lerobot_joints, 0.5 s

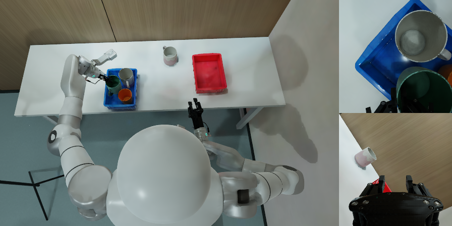R joints 14 53 -70 -120 -4 33 -53, 422 -137 204, 98 17 5, 4 -50 86, 36. L joints -64 31 51 -42 0 43 -65, 621 315 121, 30 -24 -93, -70 -71 -4, 6. Camera -7 -14 1184, 36 -1 -93, -2 -100 0
{"right_j1.pos": 13.8, "right_j2.pos": 53.4, "right_j3.pos": -69.8, "right_j4.pos": -119.6, "right_j5.pos": -4.0, "right_j6.pos": 33.1, "right_j7.pos": -53.1, "right_grip.pos": 51, "left_j1.pos": -63.7, "left_j2.pos": 31.3, "left_j3.pos": 50.6, "left_j4.pos": -42.0, "left_j5.pos": 0.3, "left_j6.pos": 42.6, "left_j7.pos": -65.1, "left_grip.pos": 9}

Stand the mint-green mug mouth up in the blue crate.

{"right_j1.pos": 13.8, "right_j2.pos": 53.4, "right_j3.pos": -69.8, "right_j4.pos": -119.6, "right_j5.pos": -4.0, "right_j6.pos": 33.1, "right_j7.pos": -53.1, "right_grip.pos": 53, "left_j1.pos": -62.5, "left_j2.pos": 29.5, "left_j3.pos": 54.2, "left_j4.pos": -37.0, "left_j5.pos": -5.3, "left_j6.pos": 38.6, "left_j7.pos": -60.1, "left_grip.pos": 0}
